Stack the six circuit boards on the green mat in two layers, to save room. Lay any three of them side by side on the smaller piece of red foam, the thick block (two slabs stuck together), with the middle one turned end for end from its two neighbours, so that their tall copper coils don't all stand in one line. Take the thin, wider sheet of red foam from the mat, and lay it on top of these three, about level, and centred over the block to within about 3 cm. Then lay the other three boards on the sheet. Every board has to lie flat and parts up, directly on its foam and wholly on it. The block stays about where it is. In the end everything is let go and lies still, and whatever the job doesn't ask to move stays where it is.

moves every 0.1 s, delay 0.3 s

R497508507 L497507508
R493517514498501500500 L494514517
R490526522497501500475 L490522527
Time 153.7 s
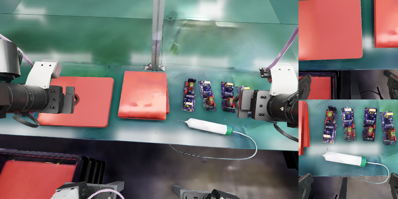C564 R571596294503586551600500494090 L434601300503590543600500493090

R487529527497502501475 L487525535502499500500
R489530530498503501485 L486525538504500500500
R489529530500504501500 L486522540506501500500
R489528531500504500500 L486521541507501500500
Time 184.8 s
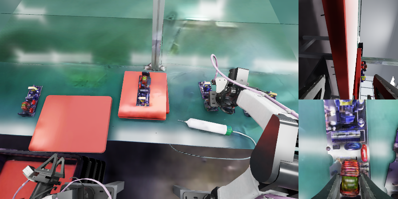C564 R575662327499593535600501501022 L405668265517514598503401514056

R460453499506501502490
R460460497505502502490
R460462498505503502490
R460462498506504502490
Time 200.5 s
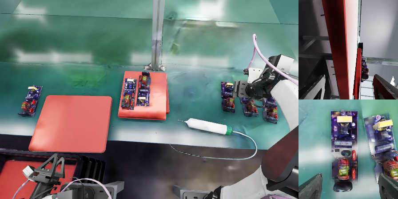C564 R600647330509591540598498482064 L405668265517514598503401514056

R498504498
R499504497
R500503497
R500502498
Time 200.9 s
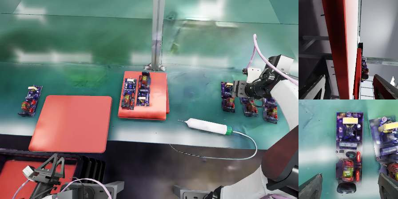C564 R599648330506591541599501484064 L405668265517514598503401514056

hold
hold
hold
R502510497
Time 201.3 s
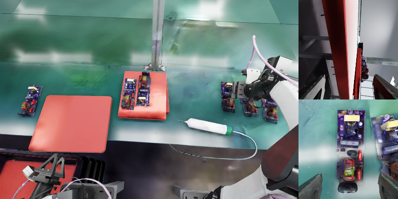C564 R598648330505591540599501484064 L405668265517514598503401514056

R502520495500502500500
R502527494
R503525497
R504517502502502499500
R504513504503502498500
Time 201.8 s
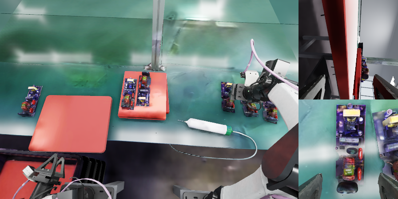C564 R598654327505592539599502484064 L405668265517514598503401514056

R503510505503502498500
R503509504
R503509504
R503506503
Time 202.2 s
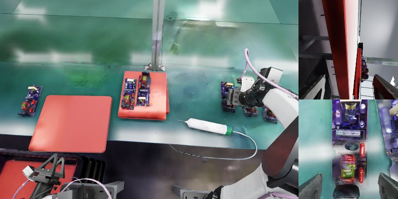C564 R598659326505592539599502483064 L405668265517514598503401514056

R502506503
R502506502
R502508501
R501507501
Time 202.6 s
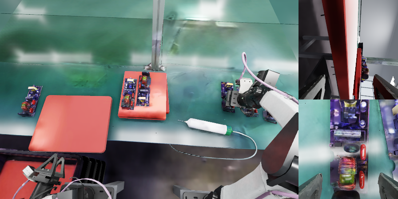C564 R598662327506591540599501483064 L405668265517514598503401514056

R502505501
R502502501
R502500501
hold
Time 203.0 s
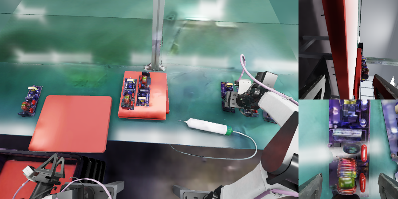C564 R598665327506591540599501483064 L405668265517514598503401514056

hold
R501500500499501500460
R500500500499501500460
R500500501500500500462
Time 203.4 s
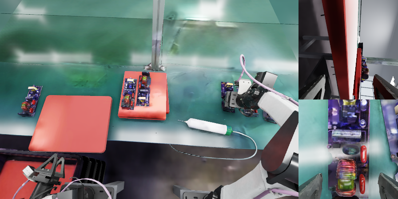C564 R599665327506591540598501483064 L405668265517514598503401514056

R501500500500500500483
R501500500499500499487
R501500500500500499487
R501500500500500499487
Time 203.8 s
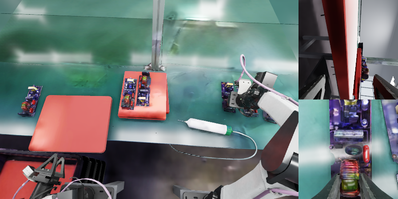C564 R598665327506591541598502482022 L405668265517514598503401514056

R502489500
R501479500
R499466500
R497455501
R487449502503498500490
R479444503505498499490
R469445504507497499490
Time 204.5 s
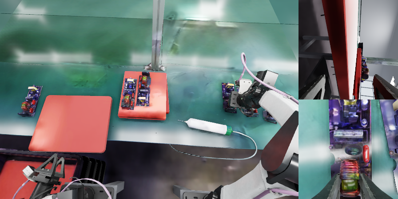C564 R599663326506593535598501481022 L405668265517514598503401514056

R461450505507496500490
R458457505507497500490
R459463503507498500490
R459467502507499500490
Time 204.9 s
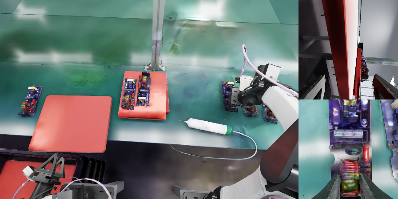C564 R592654325506594534599500483022 L405668265517514598503401514056

R458471500507499501490
R457475498506499501490
R458478498506499501490
R458479498506499501490
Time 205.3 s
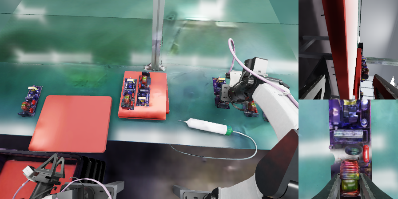C564 R579648326505593536599500487022 L405668265517514598503401514056

R459479498506499501490
R459479498507499501490
R459479498507499501490
R459480497507500501490
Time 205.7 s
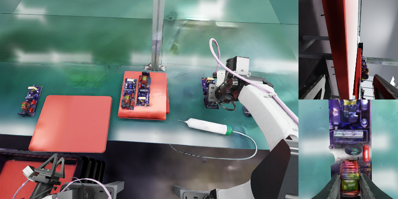C564 R566647325504594535599500490022 L405668265517514598503401514056

R459480498507500501490
R460481498507500501490
R465482498506500502490
R474482499506501502490
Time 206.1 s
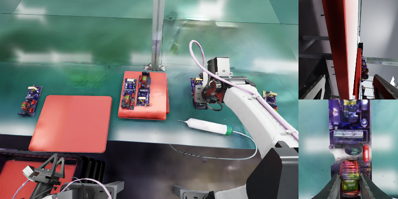C564 R552647324503594535600499493022 L405668265517514598503401514056

R479483500506502502490
R482483501507502501490
R482483501507501501490
R484484502507500502490
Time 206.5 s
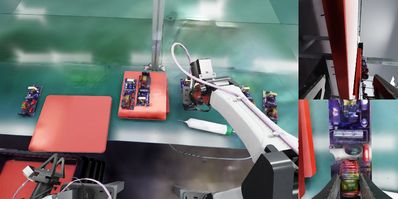C564 R543647322503594535600499494022 L405668265517514598503401514056

R489484503507500502490
R490485503506500502490
R489485503506500501490
R487486503506500501490
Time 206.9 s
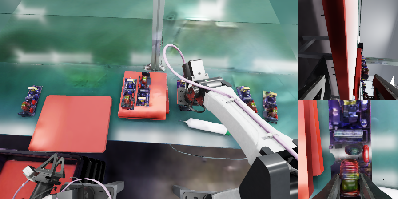C564 R539647322503594535600499494022 L405668265517514598503401514056

R486486503506500502490
R489487503506500502490
R492486504506500502490
R495487505506500501490
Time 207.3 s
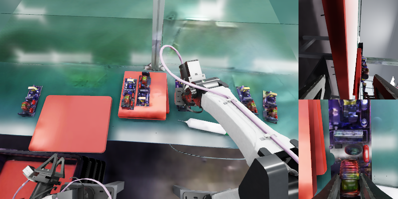C564 R536647321503593536600499494022 L405668265517514598503401514056

R495487505506500501490
R495487505506500501490
R495487505506499502490
R496487505505499502490
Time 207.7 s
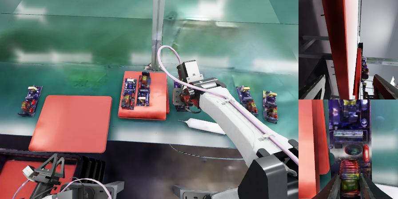C564 R535647321504593536600499494022 L405668265517514598503401514056

R497488504505500502490
R498490503504500501490
R498493502
R499498501
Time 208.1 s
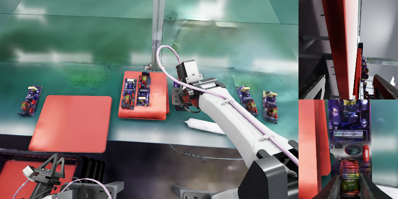C564 R535645322503592538600499494022 L405668265517514598503401514056

hold
hold
hold
R491502500 L503504509500501499500
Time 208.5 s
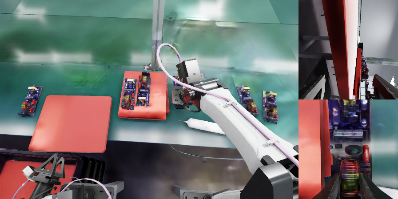C564 R534643322502591541600500494022 L405668265517514598503401514056

R482503500 L505509517500502499500
R471504501 L505510524
R466505503 L504509527
R465506505 L499507522
R467508504498503500490 L493504517501496502500
R470510503498504499490 L488503512501496504500
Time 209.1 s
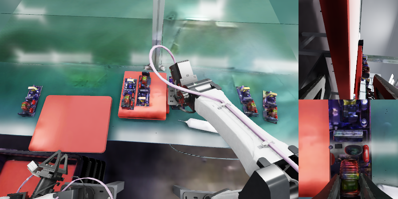C564 R526643322501591542600500496022 L409670271522514596501401514056

R473511503498504499490 L489503510501496503500
R478513503498504498490 L491501507501497503460
R482515503498504498490 L492499505502497502460
R488517503498503498490 L492498503502498503462
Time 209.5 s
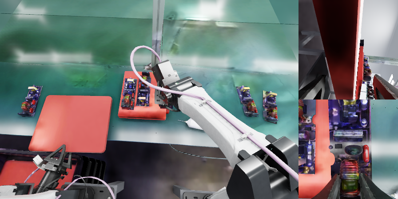C564 R514644323500591542600502496022 L409671275521516596501401516056

R493518502498503498490 L493497503503498502482
R497514504499502498490 L494496502502499502487
R499510505 L496496502501499501488
R500508504 L498492501501500501488
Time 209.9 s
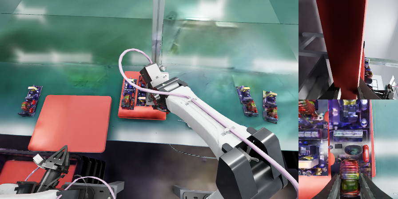C564 R509648323501591541600501494022 L409671276520515597501401515013

R501508503 L497487501
R501509503 L498480501
R501508502 L498476501
R500504502 L499480501
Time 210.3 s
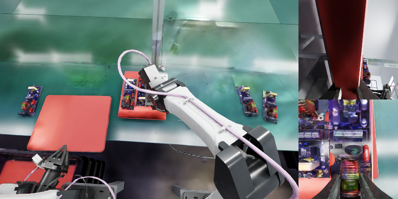C564 R509648323502591542600501493022 L409669276519514597501401514011

R499499502 L500483501
R499496502 L502485501
R499497501 L502485501
L502486501
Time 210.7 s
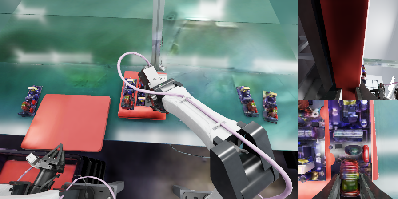C564 R509651324504592540600499493022 L407663276519514597504401514010

L502490501
L502491501
L501491501
L501489501
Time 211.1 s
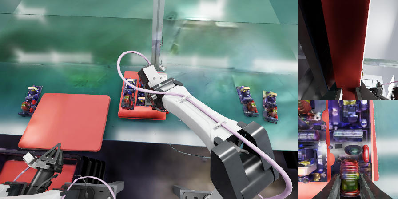C564 R509650324503591541600500493022 L408659276519514597503401514010

L501489501
L501491501
L501494501
L501497501
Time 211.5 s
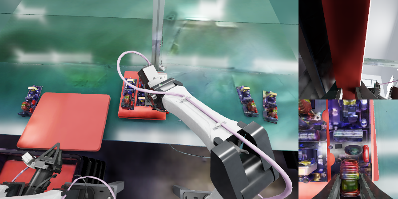C564 R509650324503591541600500493022 L408657276519514597503401514010

L500498501
L500498501
L500498501
hold
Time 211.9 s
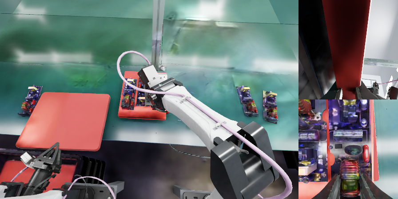C564 R509650324503591541600500493022 L408656276519514597502401514010

hold
hold
hold
hold
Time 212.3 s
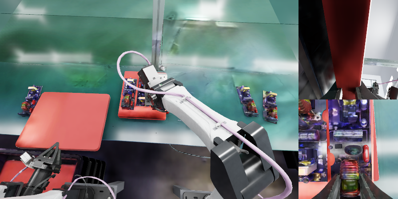C564 R509650324503591541600500493022 L408655276519514597502401514010

hold
R500503500
R499505500
R499508500
R499511500
R500512500
R500513499
R501512499499501500529
R500511500499501500529
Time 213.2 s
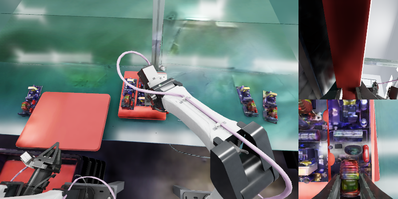C564 R508651324503591541600500493022 L408655276520514597502401514010

R501510499499501500521
R502511496
R502504495497500499500
R503496495496500498500
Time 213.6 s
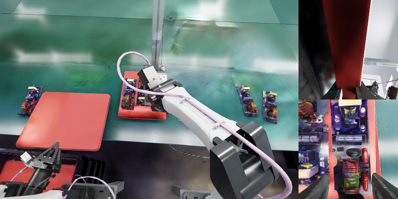C564 R508651325502590543600501492049 L408655276520514597502401514010

R503482494496500498500
R502469496497500499500
R505462496
R510460494497499499500
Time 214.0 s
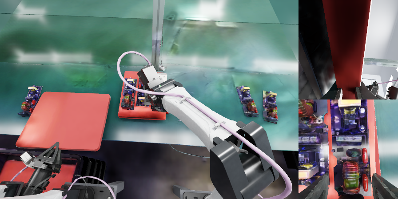C564 R508649325503591542600501492049 L408655276519514597502401514010

R525467492496499499500
R537474493496499499500
R547484493495498499515
R549491494495497499515
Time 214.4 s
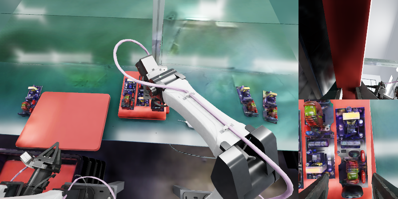C564 R508638326503590543600501492049 L408655276519514597502401514010

R546499492495495499509
R543503491495494500500
R542504492495494501500
R541503495496494502500
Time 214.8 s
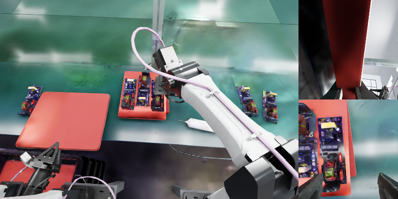C564 R521633326505591542599500489063 L408655276519514597502401514010

R539503497498494502500
R538504497498493502500
R537505496498493503500
R537505497499493503500
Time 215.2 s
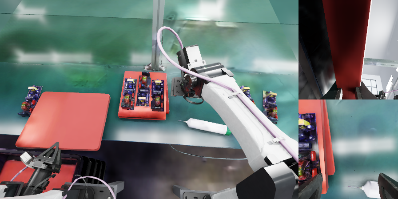C564 R538634325505592538599499490063 L408655276519514597502401514010

R537505497499493503500
R536505497499493503500
R536505498500492503500
R536506498500492503500
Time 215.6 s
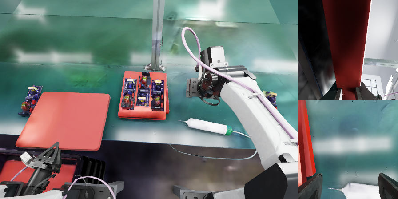C564 R552636324505593536600499491063 L408655276519514597502401514010

R536507497500493503500
R535507498500493503500
R535510498500493503500
R535513498499493503500
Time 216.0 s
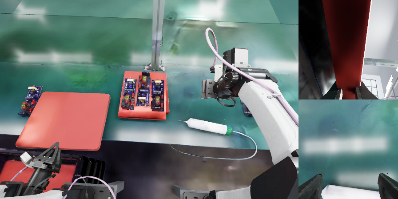C564 R567637324504593537600499492063 L408655276519514597502401514010

R535515499499493503500
R535516500498493503500
R535514502500492503500
R536510504501492503500
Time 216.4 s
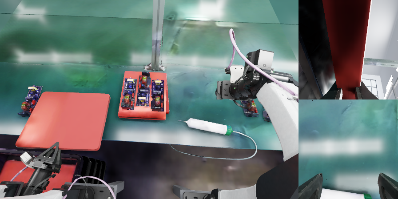C564 R580639323504593537600498493063 L408655276519514597502401514010

R536508504502493503500
R536508504502493503500
R535510504502493504500
R535511503502493504500
